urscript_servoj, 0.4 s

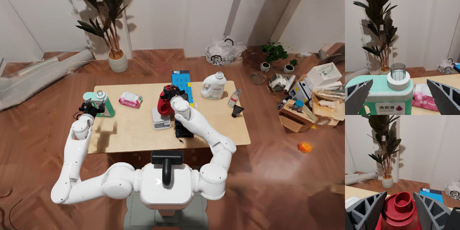R joints -40 -64 42 -107 74 41 -50, 587 1 357, 90 30 -31, 32 -95 0, 43. L joints 115 -26 -115 -103 -67 17 -1, 522 449 298, 97 -6 -24, -6 -100 0, 77. Camera -179 -6 1351, 50 -2 -87, 0 -100 2
servoj([-0.6987, -1.1206, 0.7394, -1.8743, 1.2950, 0.7133, -0.8745]) # right
rq_move(123) # right
servoj([1.9998, -0.4522, -1.9989, -1.8061, -1.1612, 0.2949, -0.0260]) # left
rq_move(19) # left

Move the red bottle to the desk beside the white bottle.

servoj([-0.7350, -1.0174, 0.8411, -1.8988, 1.3399, 0.7187, -0.9568]) # right
rq_move(255) # right
rq_move(17) # left
